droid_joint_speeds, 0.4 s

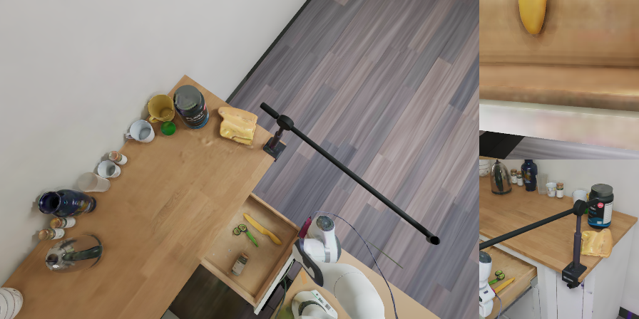R joints -67 3 9 -159 -7 143 -8, 139 -255 -97, -26 25 -93, 0 -97 -26, 0. Camera 525 -169 1230, 12 -17 -98, -81 -59 0

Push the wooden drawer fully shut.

[0.04, 0.05, 0.06, 0.08, 0.04, -0.04, 0.07, 1.00]
